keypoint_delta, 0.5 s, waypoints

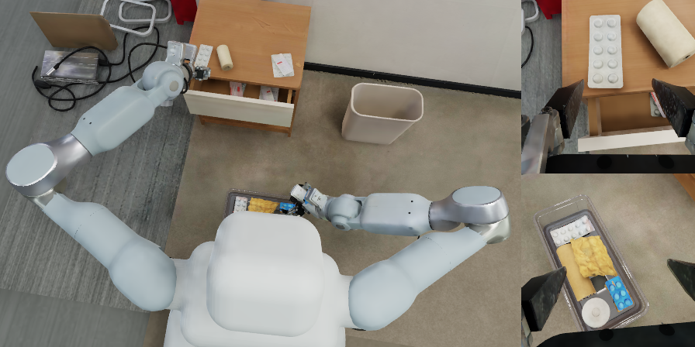R 109 1314 328, -50 80 34, 52 -4 86, 94. L -187 1052 693, 15 76 63, 97 0 -23, 64. Camera 1549, 1 95 31, 100 -1 0

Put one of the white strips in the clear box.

R500500500502500504498500497 L495511533504500501495500502
